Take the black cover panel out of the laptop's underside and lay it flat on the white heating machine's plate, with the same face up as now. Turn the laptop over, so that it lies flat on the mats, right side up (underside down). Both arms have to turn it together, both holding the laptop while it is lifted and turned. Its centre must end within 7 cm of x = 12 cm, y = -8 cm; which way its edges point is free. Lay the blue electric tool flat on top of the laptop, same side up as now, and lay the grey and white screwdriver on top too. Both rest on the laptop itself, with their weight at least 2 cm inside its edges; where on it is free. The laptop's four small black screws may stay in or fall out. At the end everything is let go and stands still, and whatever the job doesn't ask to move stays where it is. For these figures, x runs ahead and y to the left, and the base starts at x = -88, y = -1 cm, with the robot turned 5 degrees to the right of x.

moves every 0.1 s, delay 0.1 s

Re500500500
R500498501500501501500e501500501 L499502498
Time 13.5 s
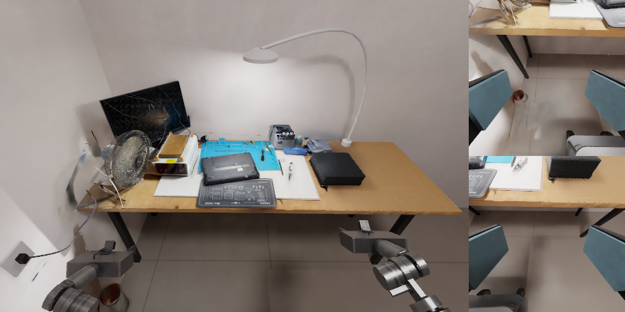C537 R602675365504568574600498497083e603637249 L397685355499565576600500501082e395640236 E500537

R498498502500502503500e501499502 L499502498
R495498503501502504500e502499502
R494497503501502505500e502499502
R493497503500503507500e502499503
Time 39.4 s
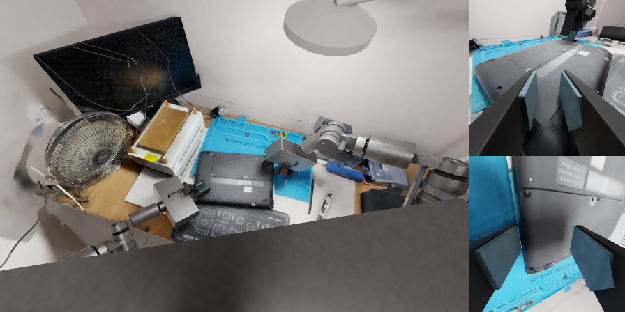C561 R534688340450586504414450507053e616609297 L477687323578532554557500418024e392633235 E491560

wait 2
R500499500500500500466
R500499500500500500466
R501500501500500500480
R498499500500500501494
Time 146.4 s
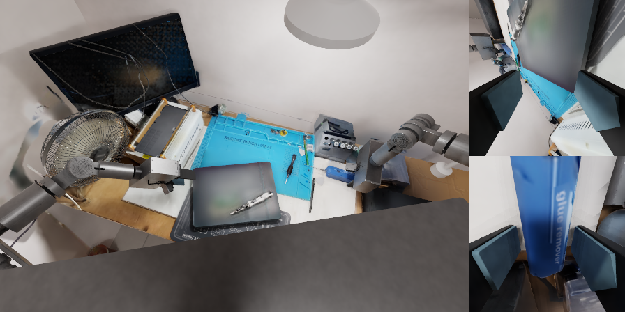C560 R608689336503600508535492593053e646596288 L462665326573566520433574503058e373615261 E491560

R500500500500500500490
R500500500500500500490
R500500500500500500490
R500500500500500500490
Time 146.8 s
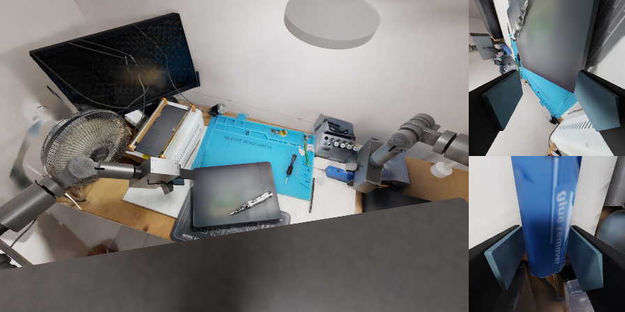C560 R608689336503600508534492594041e646596288 L462665326573566520433574503058e373615261 E491560

R500501500500500500490
R500500500500500500490
R499500500500500500495
R500501500500500500495
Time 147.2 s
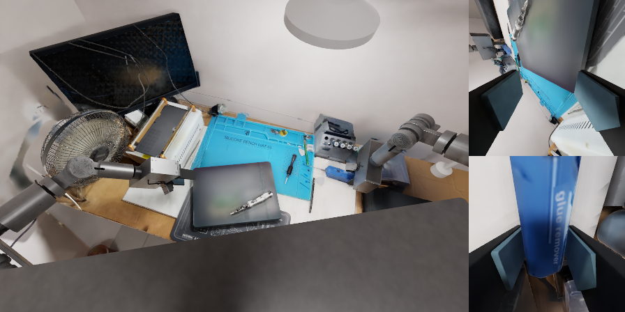C560 R608689336503600508534492594039e647596288 L462665326573566520433574503058e373615261 E491560

R500494500500500500495
R500488500500500500505
R500486500
R500486500
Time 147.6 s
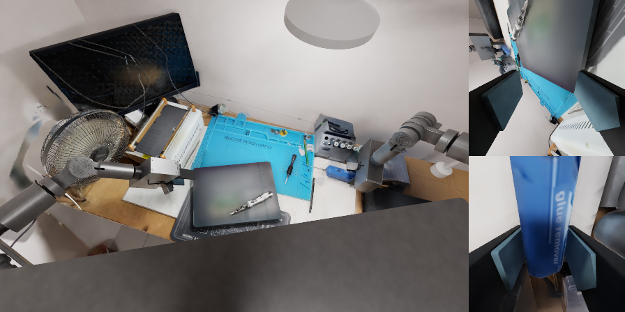C560 R608686336503600508533492594039e647595288 L462665326573566520433574503058e373615261 E491560

R500486501
R500486501
R500488501
R500488501
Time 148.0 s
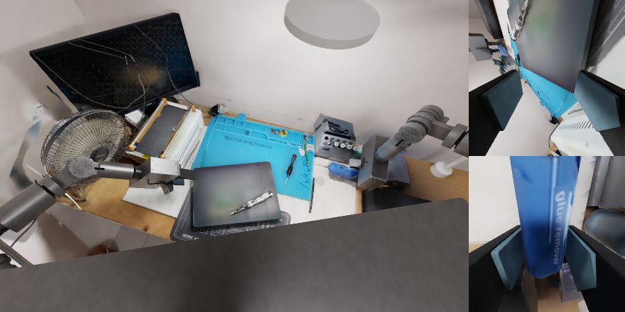C560 R608680336503600508533492594039e649593289 L462665326573566520433574503058e373615261 E491560

R500487501
R500486501
R500486501
R500486501
